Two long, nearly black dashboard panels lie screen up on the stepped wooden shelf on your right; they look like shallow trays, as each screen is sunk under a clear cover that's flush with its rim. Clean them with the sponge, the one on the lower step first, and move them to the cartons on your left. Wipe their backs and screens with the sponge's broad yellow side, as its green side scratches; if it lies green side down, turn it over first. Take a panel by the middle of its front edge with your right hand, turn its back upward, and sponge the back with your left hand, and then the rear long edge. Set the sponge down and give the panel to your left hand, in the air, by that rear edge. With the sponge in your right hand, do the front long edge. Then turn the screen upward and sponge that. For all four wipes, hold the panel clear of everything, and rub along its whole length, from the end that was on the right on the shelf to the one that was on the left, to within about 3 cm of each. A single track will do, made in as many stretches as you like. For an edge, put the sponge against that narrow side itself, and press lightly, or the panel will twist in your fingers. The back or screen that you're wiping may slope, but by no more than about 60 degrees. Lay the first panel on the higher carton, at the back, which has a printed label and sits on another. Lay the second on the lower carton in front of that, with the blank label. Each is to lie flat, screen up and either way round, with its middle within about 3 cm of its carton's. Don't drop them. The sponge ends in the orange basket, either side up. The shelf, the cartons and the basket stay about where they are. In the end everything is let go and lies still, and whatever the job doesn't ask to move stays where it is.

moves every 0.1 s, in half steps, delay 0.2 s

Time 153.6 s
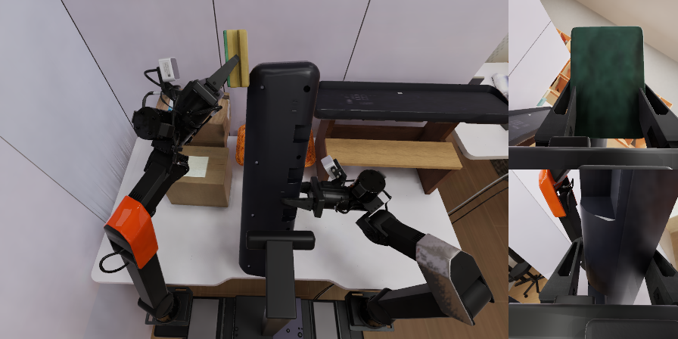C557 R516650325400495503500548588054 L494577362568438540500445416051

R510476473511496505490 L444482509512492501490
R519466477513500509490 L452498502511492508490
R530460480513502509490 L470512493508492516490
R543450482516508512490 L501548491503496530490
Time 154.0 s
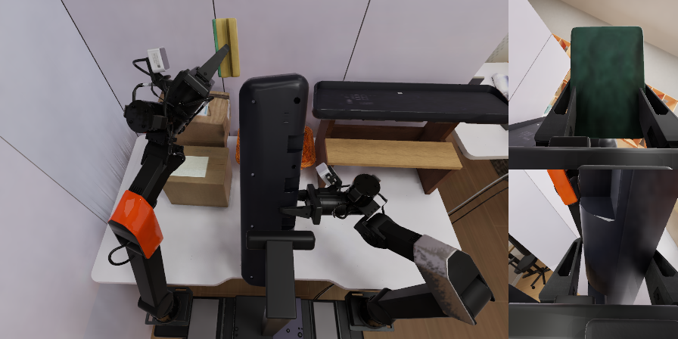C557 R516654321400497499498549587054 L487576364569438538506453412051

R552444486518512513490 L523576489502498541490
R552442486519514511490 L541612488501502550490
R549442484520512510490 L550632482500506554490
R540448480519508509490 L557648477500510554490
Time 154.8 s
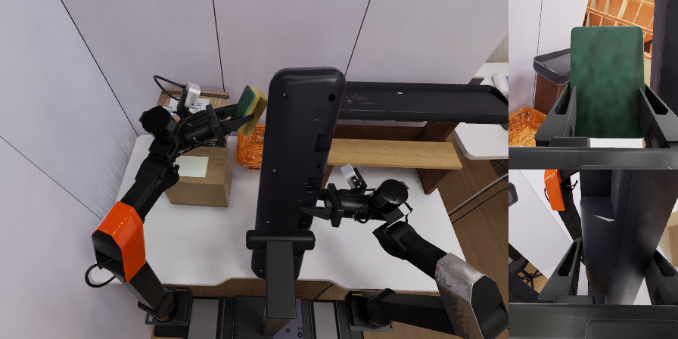C557 R527647320400494507504543590054 L502621360594489531527472408051

R517462487515502503490 L552662466503520544490
R515462486513500502490 L550666465503520544490
R513462485513500502490 L550672465500520544490
R512464487513500502490 L547676463500522547490
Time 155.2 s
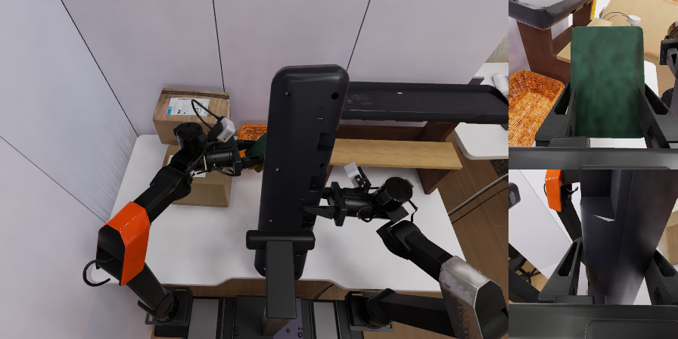C557 R528646321400496507505541591054 L512651353596517520522486404051

R512464487515502503490 L544676460502524548490
R511464488513502502490 L541672458500524547490
R509466487513500502490 L539670454500524547490
R511466488512502504490 L532654456501522543490
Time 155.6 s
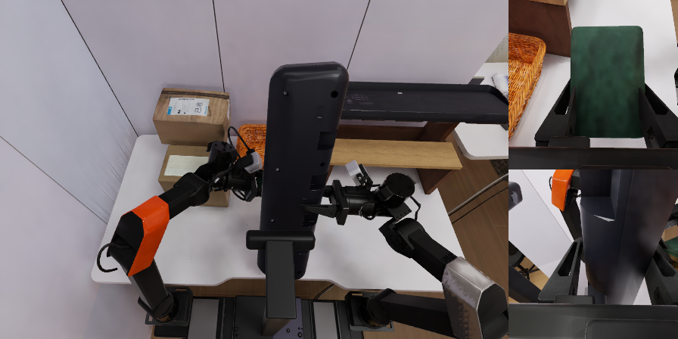C557 R528645321400498507505539592054 L519682346588546508511497401051

R508468489512502504490 L527636460500522540490
R508472489510502503490 L517616473500516527490
R508472489512500504490 L511606481499510519490
R508472489511500505490 L505592489499504512490
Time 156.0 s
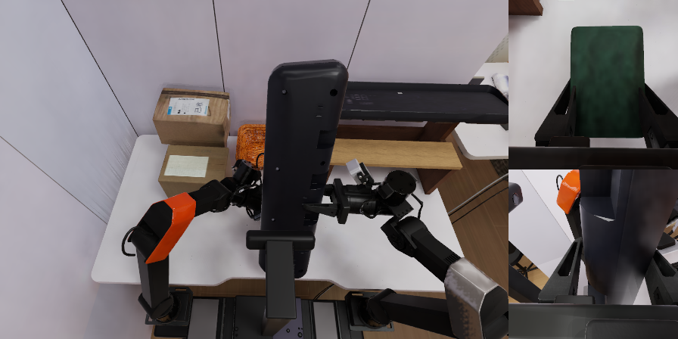C557 R528644321400499507506538592054 L524707339575566499498501400051

R508474489511502505490 L504578491497502508490
R508474489511502505490 L502558494
R508474489511500505490 L501544496
R508474489511500505490 L500526497
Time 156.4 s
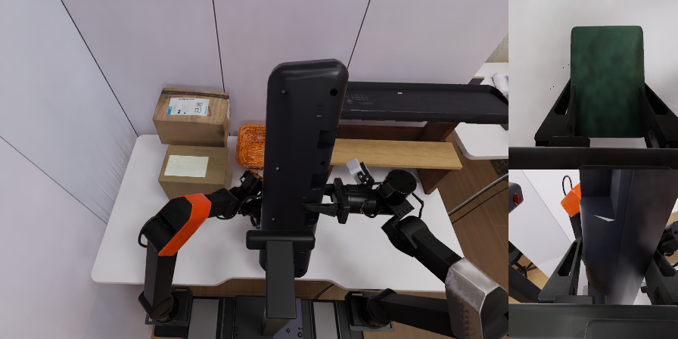C557 R529643321400499507506538592054 L524720338572570498497500400051

R508474489511502505490 L500514497
R508476489509502504490 L501508498
R507476488509500504490 L501506498
R507476488509500504490 L501506498
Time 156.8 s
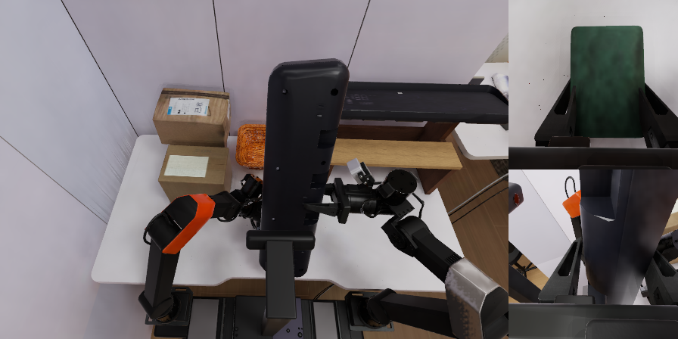C557 R529643321400499507506538592054 L524723338571570498497500400051

R508474489511502505490 L501506498
R508474489511502505490 L501506498
R507474488509500504490 L501506498
R507474488509500504490 L501504498
R508474489511502505490 L500504497
R507476490511502505490
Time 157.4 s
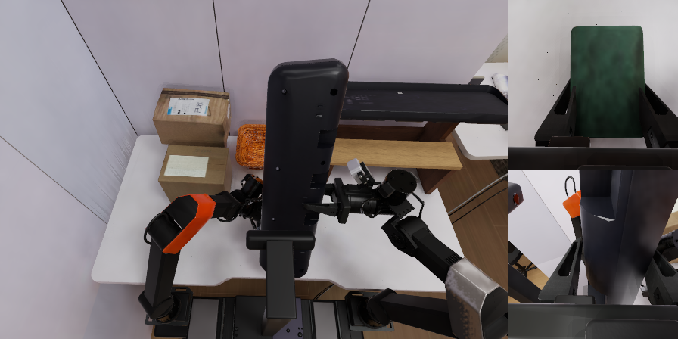C557 R529643321400499507506538592054 L524723338571570498497500400051

R508476489511500505490
R508476489509500504490
R507476488509502504490
R507476490509502504490
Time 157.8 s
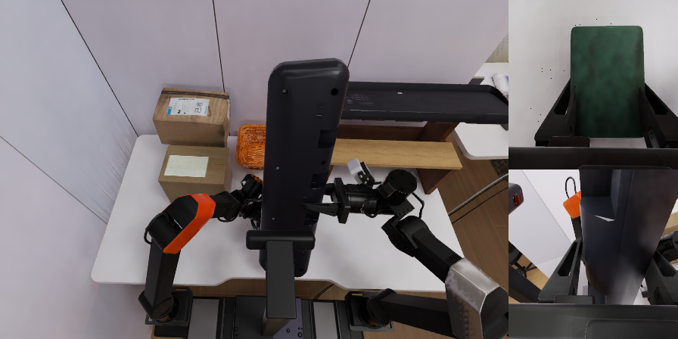C557 R529643321400499507506538592054 L524723338571570498497500400051

R508476489511500505490
R507474488511500505490
R507474488511500505490
R508476489509502504490
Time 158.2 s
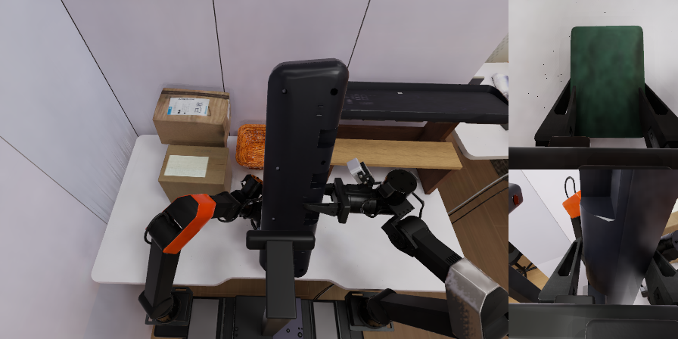C557 R529643321400499507506538592054 L524723338571570498497500400051

R507476490509502504490
R507476488509500504490 L500500500500502500540
R508474489511500505490 L500500500500502500540
R508474489511502505490 L502490501500500500536
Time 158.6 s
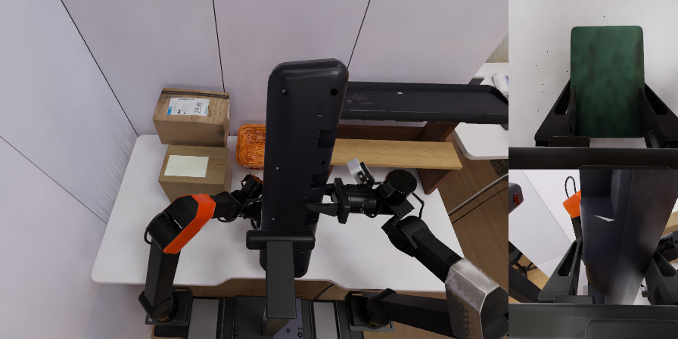C557 R529643321400499507506538592054 L524724338571570498496500400058

R505474489511502505490 L502482501500498500516
R507476488509500504490 L502460501
R508476489509500504490 L502440504
R508476489511500505490 L501424506
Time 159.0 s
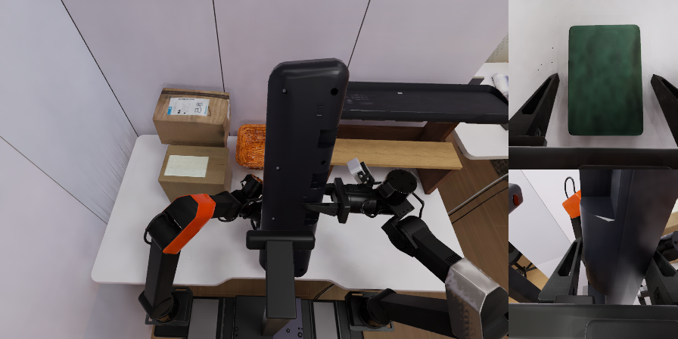C557 R529643321400499507506538592054 L524722337570571496496499400093

R509476487511500505490 L499420504502500494500
R513476485512500504490 L485416504500498483500
R519478484510500503490 L474414506499494474500
R524480481512500501490 L451396509498490466500
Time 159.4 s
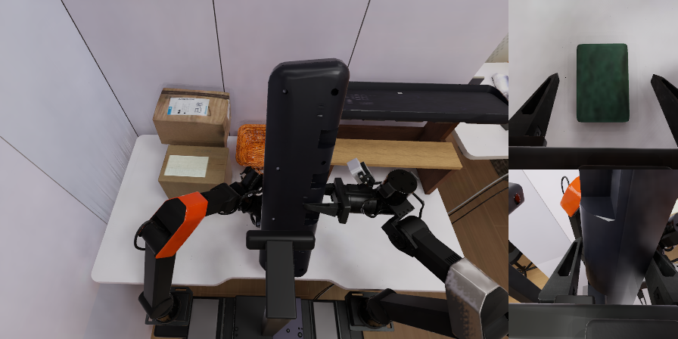C557 R529643321400499506506537593054 L524709337573568495495499400093

R528476476515498503490 L440382504495490459500
R524474473518498503490 L430370504495488456500
R522476477518498503490 L426364500496488455500
R512480484518498503490 L423364491497488456500
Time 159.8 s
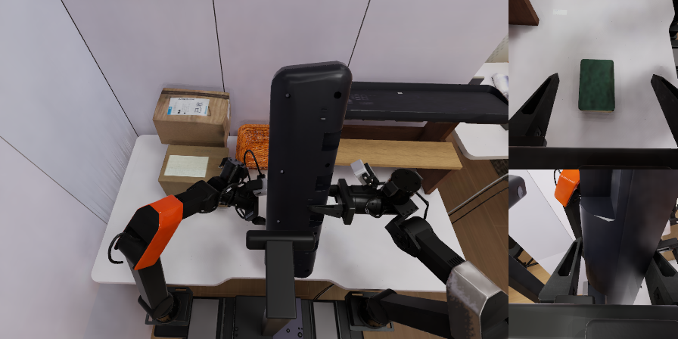C557 R532644319400500505504535594054 L515690337588548496499492400093

R503480492519500501490 L423366483497490456500
R488482503520500503490 L434370472498494459500
R478482513519498504490 L443378466499496464500
R470488520518498503490 L453394463500498473500
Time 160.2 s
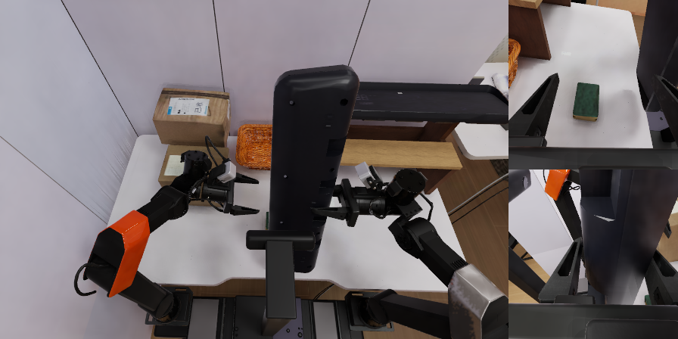C557 R532643319400500504504527596054 L502665335598520498501484401093

R469492522515500503490 L462410464503500480500
R474490518514500505490 L471430469502500484500
R479486512514500505490 L478446476502500487500
R488484506512500504490 L483466483503500492500
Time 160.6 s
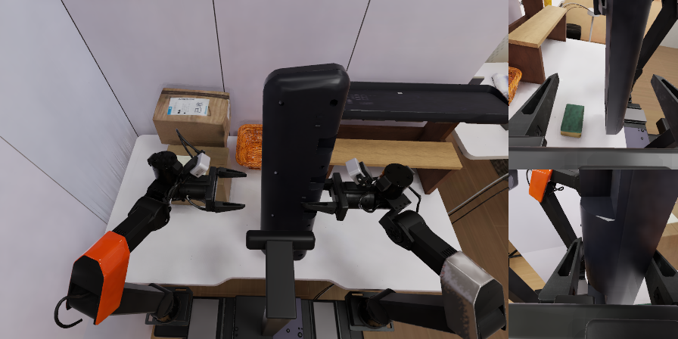C557 R527644323400500503502520598054 L495648329600504498499482402093

R492482501510500503490 L488478489501500496500
R497482498509500504490 L493488492
R501482496508500503490 L495494496
R502482497508500503490
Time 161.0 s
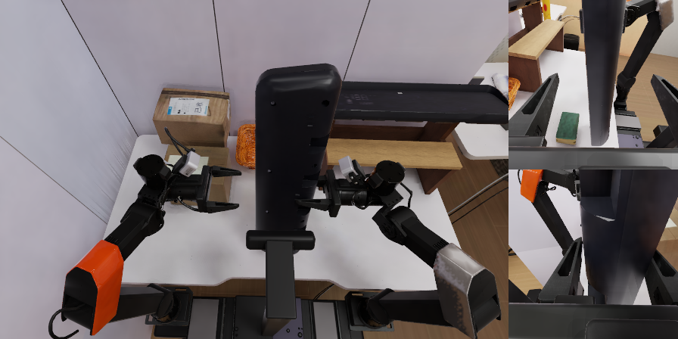C557 R524644325400500503503517598054 L493643326600500498498482402093

R502484497505500504490
R504482495506500505490
R504482495508500503490
R504484495508500503490
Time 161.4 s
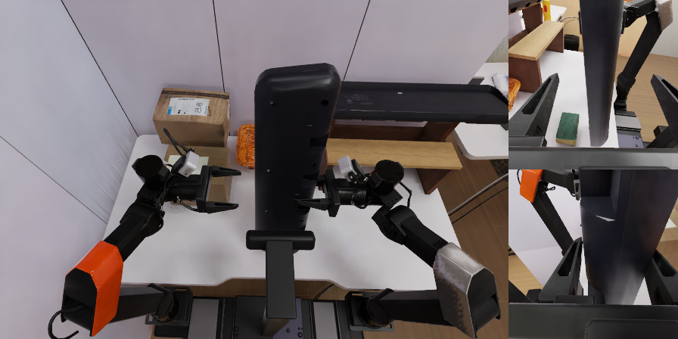C557 R524644325400500503503518598054 L493643326600500498498482402093

R504484495508500503490
R504482495508500503490
R504482495508500503490
R504482495506500505490
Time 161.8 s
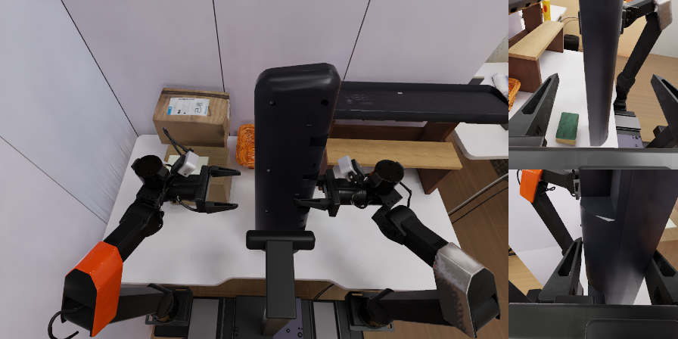C557 R524644325400500503503517598054 L493643326600500498498482402093

R504484495506500505490
R504484495508500503490
R504486495506500502490
R504484495505500504490
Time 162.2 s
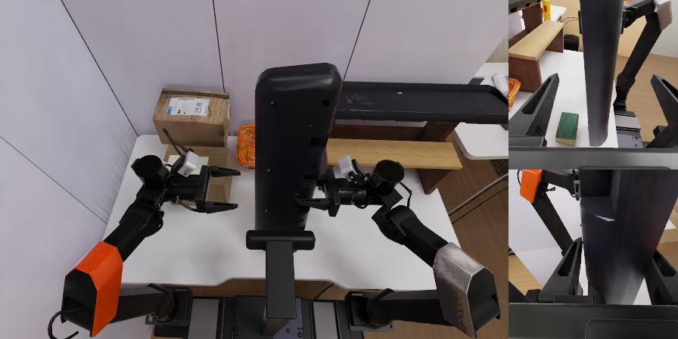C557 R524644325400499503502517599054 L493643326600500498498482402093

R502482494506500505490
R502482494509500504490
R504484495508500503490
R504484495506500502490
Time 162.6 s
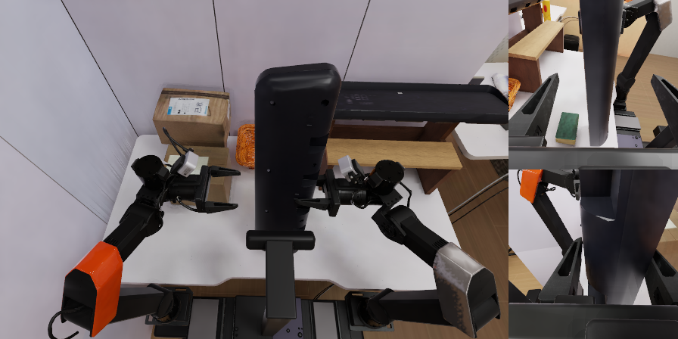C557 R524644325400499503502517598054 L493643326600500498498482402093

R504484495506500502490
R504482495506500505490
R504482495506500505490
R504484495508500503490
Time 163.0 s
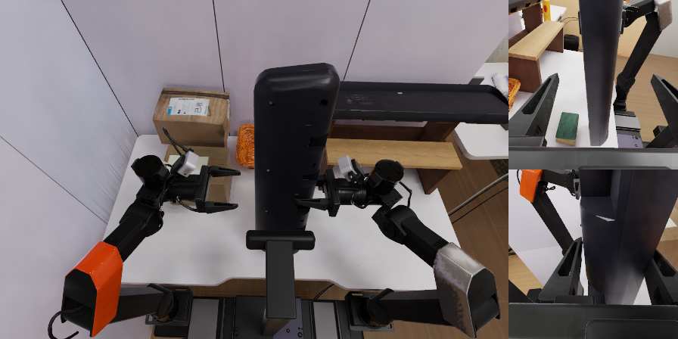C557 R524644325400500503503518598054 L493643326600500498498482402093

R504486495508502503490
R504484495506500505490
R502484494506500505490
R504482495508500503490
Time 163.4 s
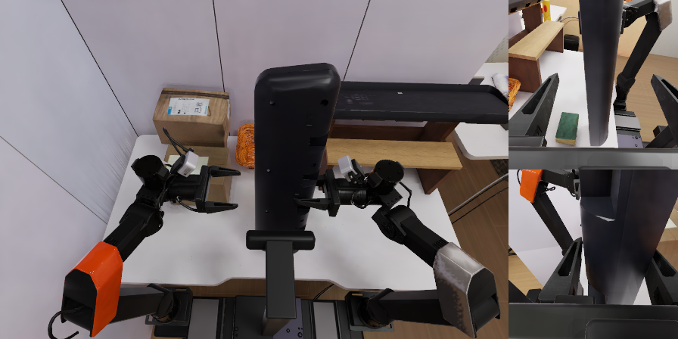C557 R524644325400500503503517598054 L493643326600500498498482402093

R504484495508500503490
R504484495506500502490
R504482495508500503490
R504482495506502505490
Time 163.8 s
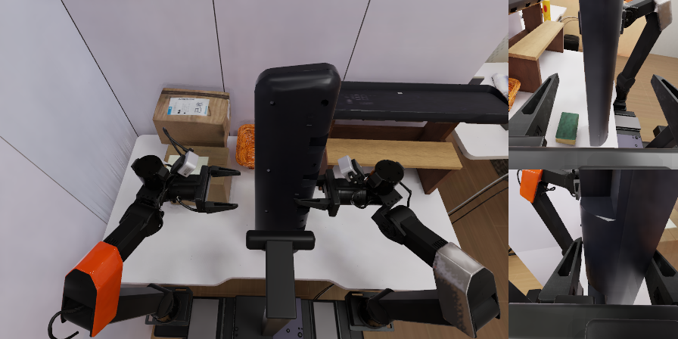C557 R524644325400500503503518598054 L493643326600500498498482402093

R504482495506500505490 L507500500
R503484492508500503490 L514500501
R504484495508500503490 L533500499
R504484495506500505490 L548500498
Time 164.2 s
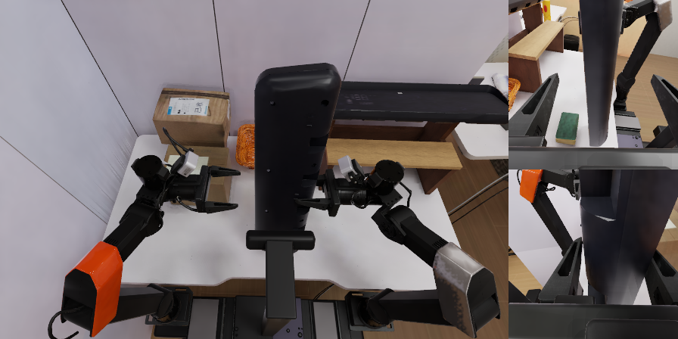C557 R524644325400500503503517598054 L493643326600500498498482402093

R504482495506500505490 L560502496
R504482495508500503490 L567504497
R504484495506500502490 L561504498
R504484495506502502490 L554504497
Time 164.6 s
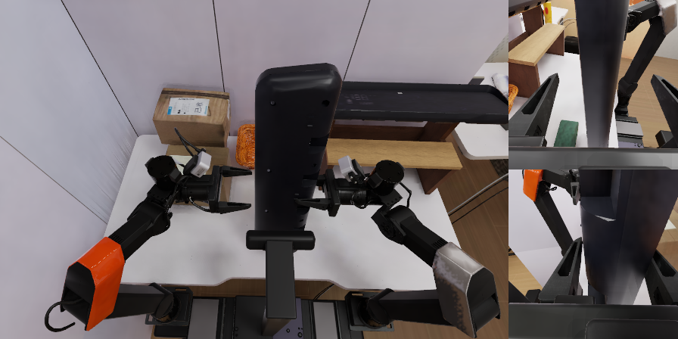C557 R524644325400499503502517598054 L503642326600500499499482402093

R504482495508502503490 L543504499
R504482495506500505490 L537506500
R503480492506500505490 L530506500
R505482494509500504490 L524504501
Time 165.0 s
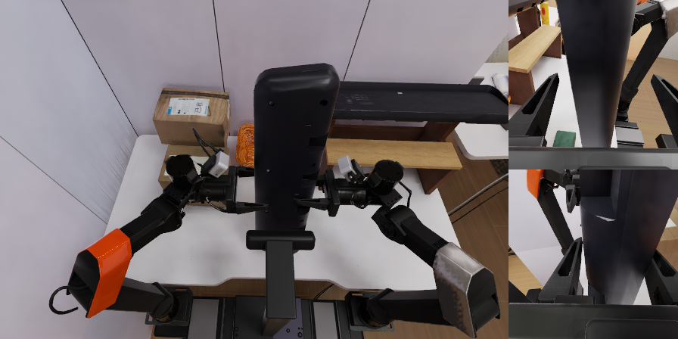C557 R524644325400500503503518598054 L511642326600500498498482402093

R503484492508500503490 L514502501
R504482495508500503490 L509502501
R505482494508500503490 L504502501
R504482495506500505490 L504502501
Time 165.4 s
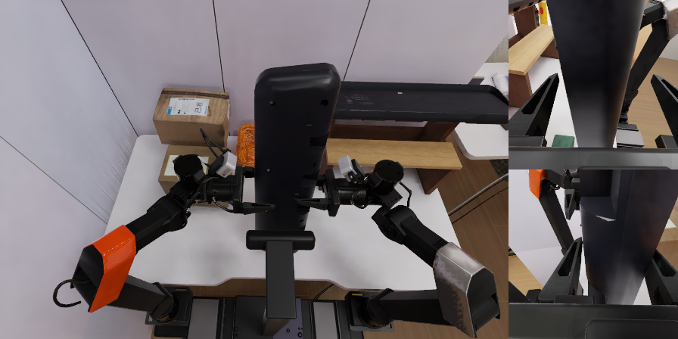C557 R524644325400500503503518598054 L513642325600500497497481402093

R502482494506500505490 L504502501
R503482492508500503490
R504484495508500503490
R504484495506500505490 L503502502
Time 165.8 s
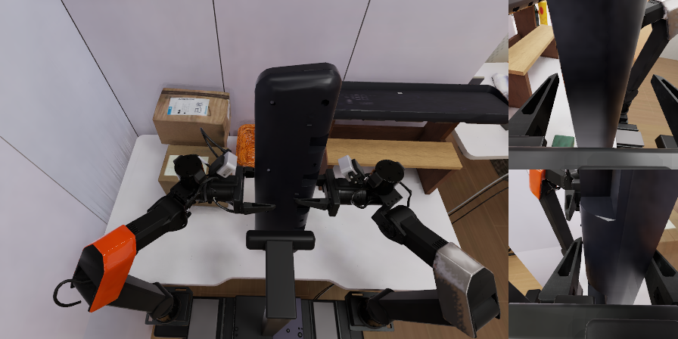C557 R524644325400500503503517598054 L514642325600500497497481402093

R504482495506500505490
R505484494508500503490
R505484494506500502490
R504484495506500502490
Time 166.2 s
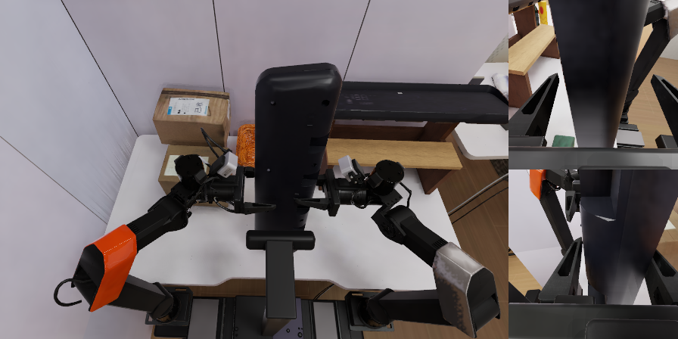C557 R524644325400499503503517598054 L514643325600500497498481402093

R502482494508500503490
R502480494509500504490
R504482495506500505490
R504482495506500505490 L500500500500502500460
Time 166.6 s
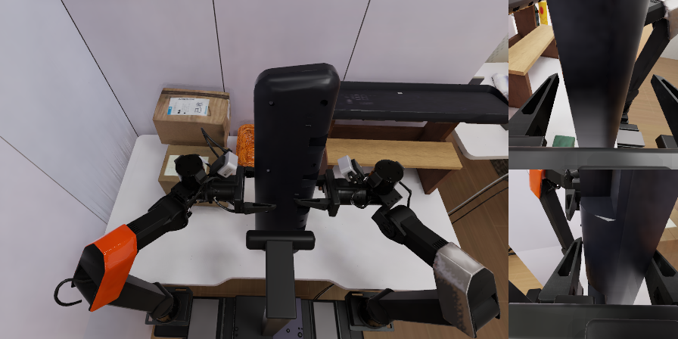C557 R524644325400500503503518598054 L514643326600500497498482402093

R504482495508500503490 L500500500500502500460
R504484495508500503490 L499500502500500500460
R504484495505500504490 L500500500500500500460
R504484495506500505490 L500500500500500500460
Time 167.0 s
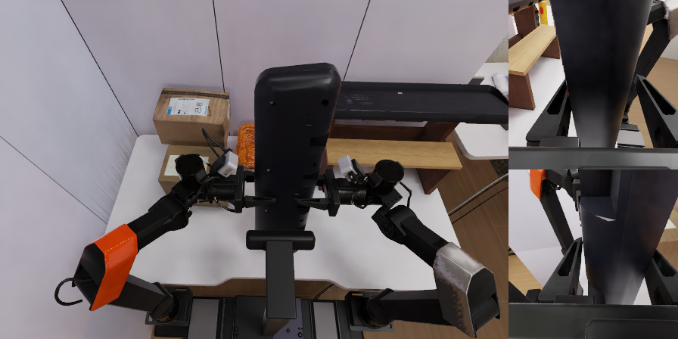C557 R524644325400500503503517598054 L514643326600500497497482402053

R504484495508500503490 L498500499500500500460
R504484495508500503490 L498500499500500500460
R504484495508500503490
R504484495508500503490
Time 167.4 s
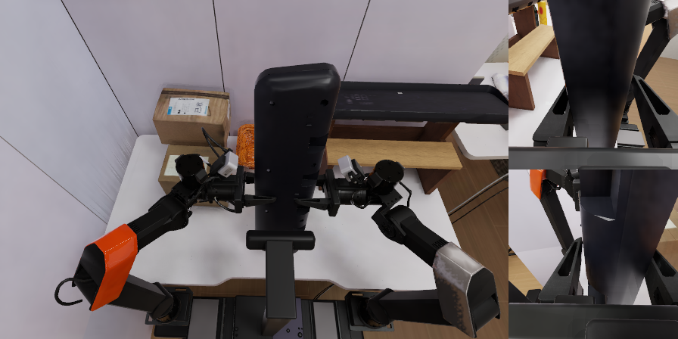C557 R524644325400499503503517598054 L514643326600500497497482402053

R504484495506500505490
R502484494505500504490
R504490495 L498494499501500498490
R502496497503500500490 L497488498505500496490
R501498498 L497490498
R501500498500500500490 L498492499
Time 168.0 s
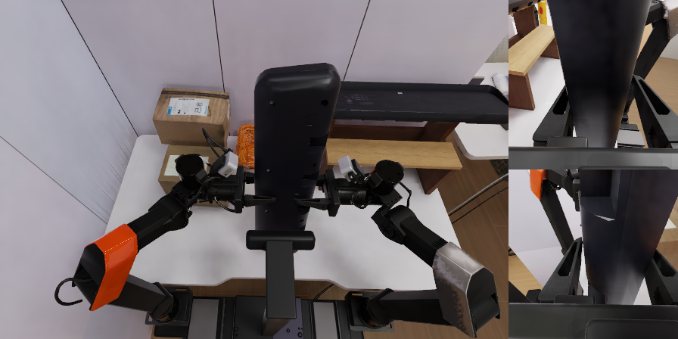C557 R524644325400499503503517598054 L514643326600500497497482402053

R501502498 L498492499
R500506500498500499490 L498492499
R500504500 L498492499
L498492499
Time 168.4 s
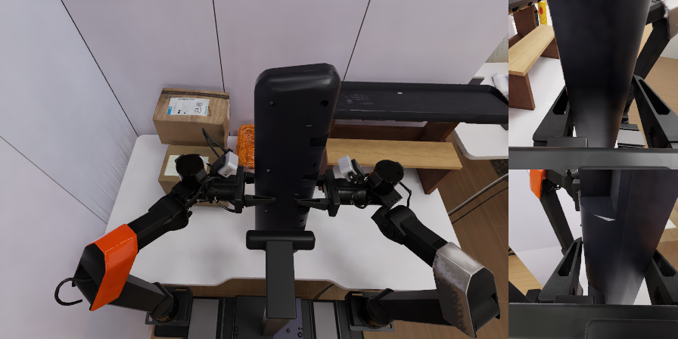C557 R524644325400499503503517598054 L514643326600500497497482402053

L498492499
L498492499
L498492499
L498492499
L498492499
L498492499
L498492499
L498492499
L498494499
L498494499
L498494499
R500504500 L498492499
R500506500 L498488499
R500506500 L498490499
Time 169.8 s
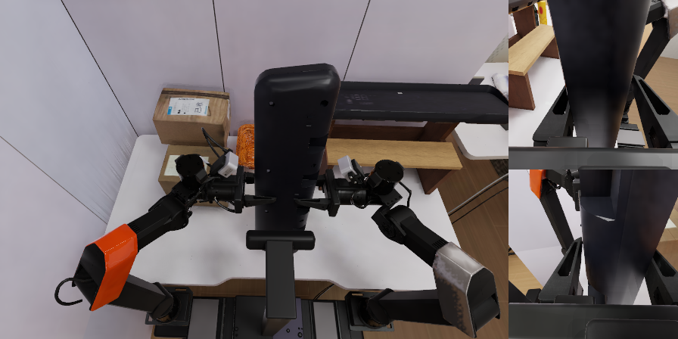C557 R524644325400500503503517598054 L514643326600501497497482402053

R500506500498500499490 L498488499
R500506500 L498488499
R500506500 L498488499
R499506502498502499490 L498488499
R499506502 L498488499
R500506500 L498488499
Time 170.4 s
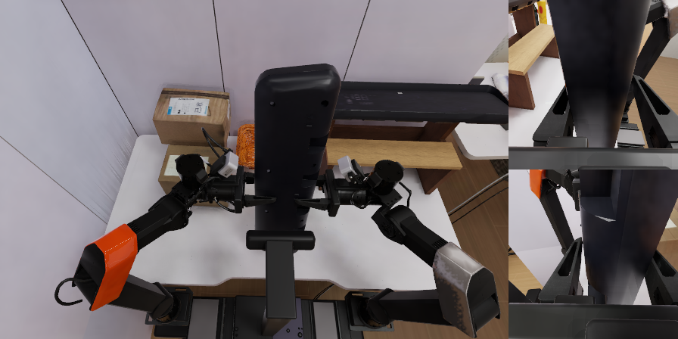C557 R524644325400500503503517598054 L514643326600501497497482402053

R500508500498500499490 L498490499
R500508500 L498490499
R500508500 L498490499
R499508502 L498490499
R499510502 L498490499
R500508500496500499490 L498490499
R500508500 L498490499
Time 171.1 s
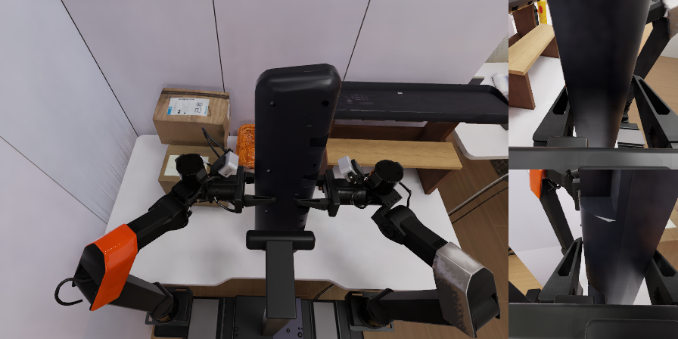C557 R524644325400500503503517599054 L514643326600501497497482402053

R500508500 L498490499
R499510502 L498492499
R499510502 L500492497
R500510500 L500492497
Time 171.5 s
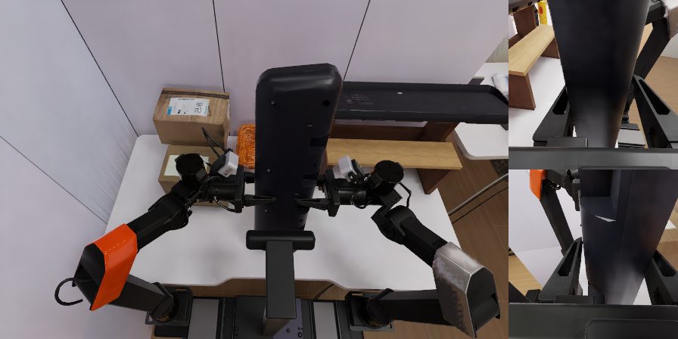C557 R524644325400499503503517599054 L514642326600501497497482402053

R500510500 L498492499
R500510500 L498494499
R499510502 L498494499
R499512502 L498494499
R500510500 L498494499
R500510500 L498494499
R500510500 L498494499
R500510500 L498494499
R500512500 L498494499
R499514502495500496490 L498492496502500497490
R499516502494500495490 L498488496
R499516502495500496490 L497490498
R499516502495500496490 L497490498
R500516500495500496490 L497490498
R500514500495500496490 L498490496
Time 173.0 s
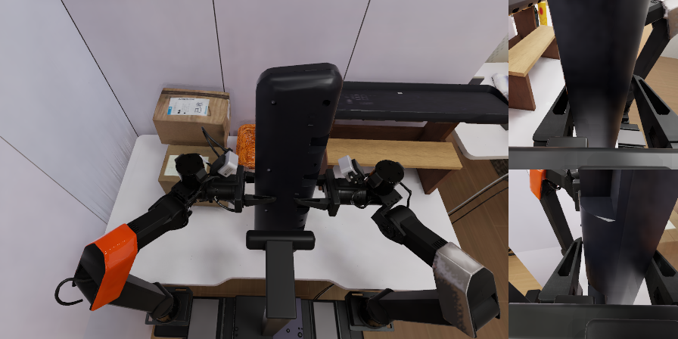C557 R524644325400499503503517599054 L514642326600500497497482402053

R500514500495500496490 L498490496
R500516500495500496490 L497490498
R500516500495500496490 L497490498
R500516500495500496490 L497490498
R499516502495500496490 L497490498
R499516502495500496490 L497490498
R500514500 L498490496
R500512500 L498490496
R500514500 L498490496
R499510502497500498540 L498496499
R498504506498500499540 L502500501500502500490
R498500506500500500534 L502504501
R498494506502500501514 L502518501
R506496505 L503522502495500506490
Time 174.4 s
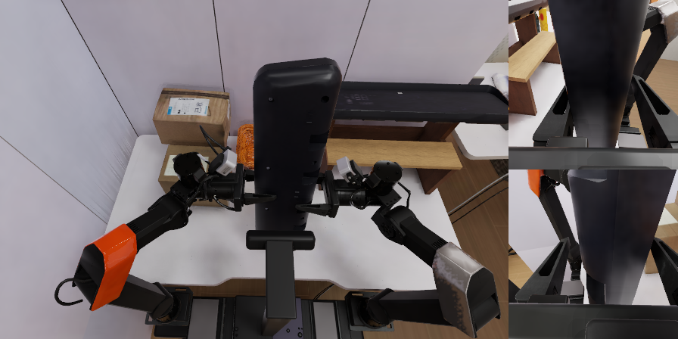C557 R524645325400501503503519598091 L514639325600497496496485401053

R516496505 L503522502495500506490
R536496504 L503522502494500505490
R553492502 L503520502494500505490
R567490500 L503520502496500505490
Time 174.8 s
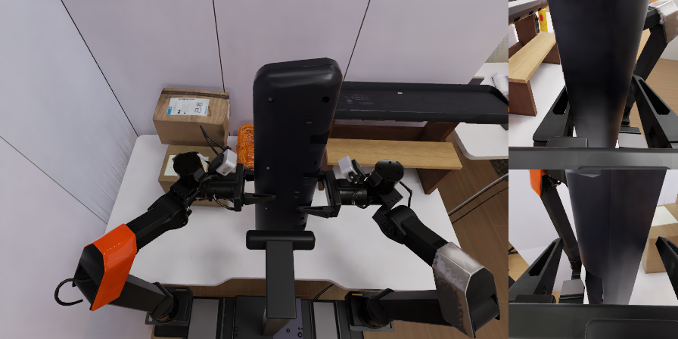C557 R527646326400501501501520598093 L514639325600498496496485401053

R574486494505502504500 L503522502496500505490
R561490498506506502500 L498522503494500505490
R547496500507508500500 L495522504492500507490
R515512503507510498500 L481520506492498507490
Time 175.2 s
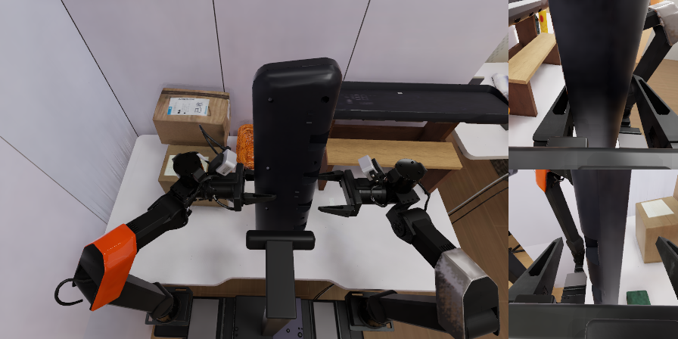C557 R539647326400501502502521598093 L514639325600497496496485401053

R489526509506516495500 L469520505490498507490
R469556515503516485500 L452514502486496505490
R463576517507516478500 L441512496484494505490
R462598524504508468500 L443508490484492505490
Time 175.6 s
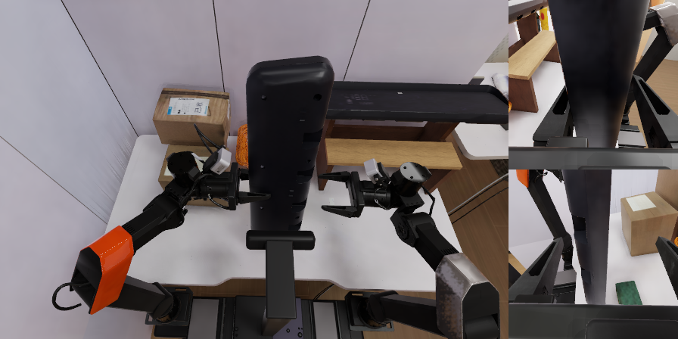C557 R539654329401506513514516598093 L509639326600498497497481402053

R465612531501502461500 L451502486482490504490
R464628538495498456500 L467500484483490503490
R461630536496492458500 L482500484484492501490
R459624529495486459500 L499502492488492499490
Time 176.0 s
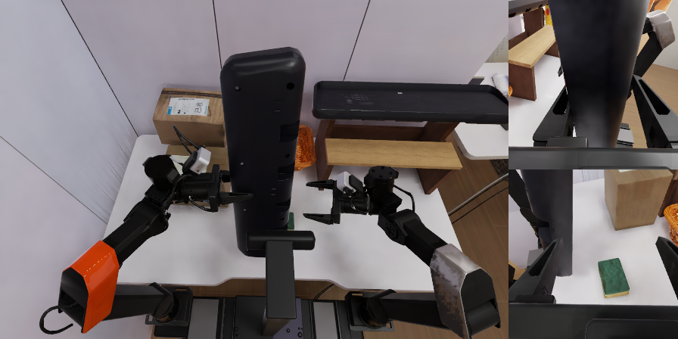C557 R533675334407531518521506598093 L499636324600498503503473404053

R457618525495484459500 L511504498488492499490
R460602520494484464500 L519506501491494499490
R462592514496484468500 L522506504491496499490
R468574514496488475500 L521506505493498500490
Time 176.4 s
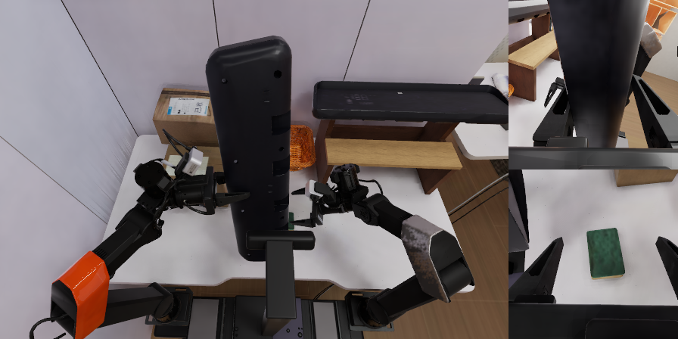C557 R526697337418556509512502599093 L499633323599494510508469405053

R473560510497490480500 L520512507493498500490
R482542511499494487500 L517516507493498502490
R486528509499496492500 L514518508495498504490
R490514507 L511522508494500505490
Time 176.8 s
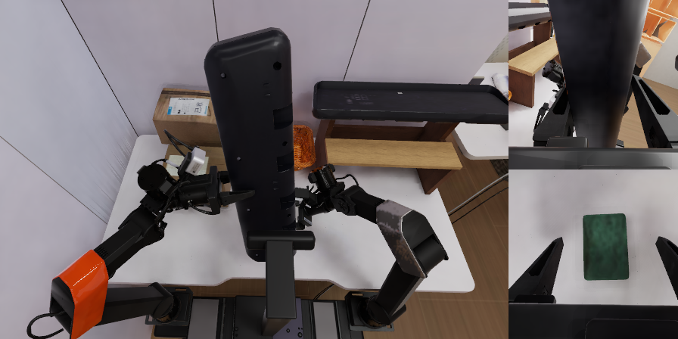C557 R522708338426568503505502600093 L501630323599490512509469405053

R492506507 L509522509494500505490
R494502508 L509522509494500505490
R494502508 L507520508494500505490
R495502506 L507520508494500505490
